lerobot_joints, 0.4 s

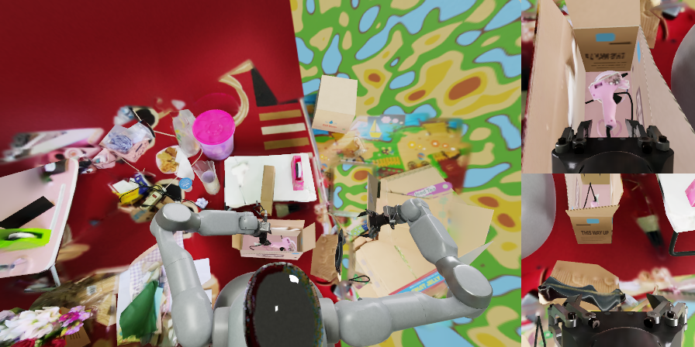R joints 43 9 -100 78 32 11 -65, 384 -450 310, 4 47 -88, 99 -10 -1, 95. L joints -24 -65 100 -94 -58 25 15, 369 -22 185, -2 -38 -93, -100 9 -2, 49. Camera 43 35 1579, 46 -1 -89, -3 -100 0
{"right_j1.pos": 43.0, "right_j2.pos": 8.6, "right_j3.pos": -99.7, "right_j4.pos": 78.4, "right_j5.pos": 31.9, "right_j6.pos": 11.5, "right_j7.pos": -65.0, "right_grip.pos": 99, "left_j1.pos": -23.8, "left_j2.pos": -64.8, "left_j3.pos": 99.8, "left_j4.pos": -94.2, "left_j5.pos": -58.4, "left_j6.pos": 24.9, "left_j7.pos": 14.7, "left_grip.pos": 51}

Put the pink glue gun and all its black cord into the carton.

{"right_j1.pos": 43.0, "right_j2.pos": 8.6, "right_j3.pos": -99.7, "right_j4.pos": 78.4, "right_j5.pos": 31.9, "right_j6.pos": 11.5, "right_j7.pos": -65.0, "right_grip.pos": 100, "left_j1.pos": -39.9, "left_j2.pos": -55.7, "left_j3.pos": 100.6, "left_j4.pos": -106.8, "left_j5.pos": -59.5, "left_j6.pos": 32.7, "left_j7.pos": 22.8, "left_grip.pos": 85}
